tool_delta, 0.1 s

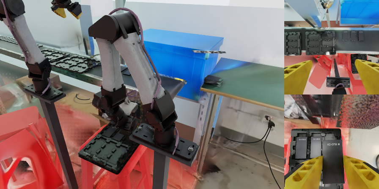R -63 554 654, 27 85 46, 89 -4 -45, 43. L -363 129 1013, 22 89 40, 87 0 -49, 94. Camera 439, 0 50 86, 100 0 0

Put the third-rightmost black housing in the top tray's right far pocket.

R501491514503505502487 L500500500
